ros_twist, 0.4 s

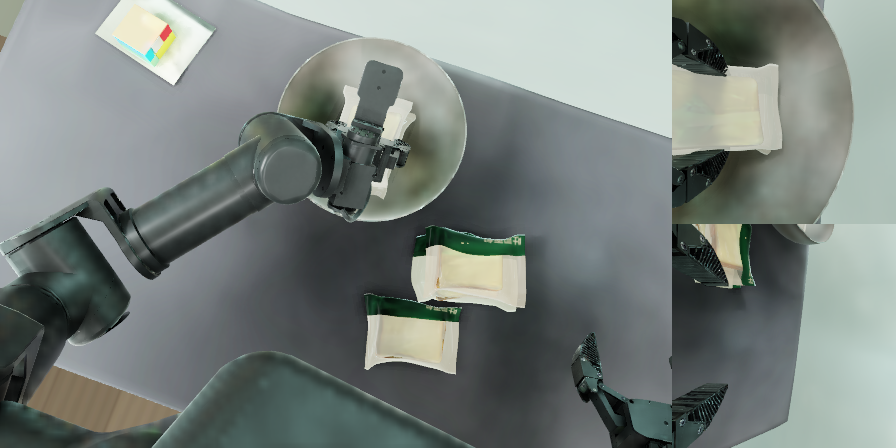R 259 -345 183, 79 12 -60, 16 -99 1, 105. L 436 77 71, 48 2 -88, 4 -100 0, 77. Camera 155 31 947, 15 5 -99, 34 -94 0

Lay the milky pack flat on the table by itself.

right_twist: {linear: {x: 0.000, y: 0.000, z: 0.000}, angular: {x: 0.00, y: 0.00, z: 0.00}}
right_gripper: {position: 0.105}
left_twist: {linear: {x: -0.004, y: -0.001, z: 0.105}, angular: {x: 0.00, y: 0.00, z: 0.00}}
left_gripper: {position: 0.075}
